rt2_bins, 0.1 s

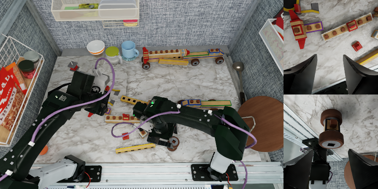R 126 -117 99, -9 -21 -97, 94 -34 -1, 69. L 243 193 196, 52 -26 -81, -42 -91 3, 49. Camera -117 3 859, 54 1 -84, -1 -100 -2

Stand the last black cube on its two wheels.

0 128 128 128 128 128 128 45 128 128 128 128 128 129 106
